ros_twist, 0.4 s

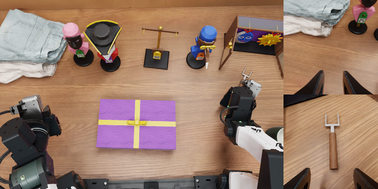R 320 -337 64, 67 -42 -61, -55 -83 -3, 47. L 234 321 205, 81 15 -57, 19 -98 1, 22. Camera 34 33 899, 33 -1 -94, -2 -100 0

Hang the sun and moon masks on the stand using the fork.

right_twist: {linear: {x: 0.009, y: -0.005, z: -0.007}, angular: {x: 0.00, y: 0.00, z: -0.01}}
right_gripper: {position: 0.048}
left_twist: {linear: {x: 0.000, y: 0.000, z: 0.000}, angular: {x: 0.00, y: 0.00, z: 0.00}}
left_gripper: {position: 0.022}
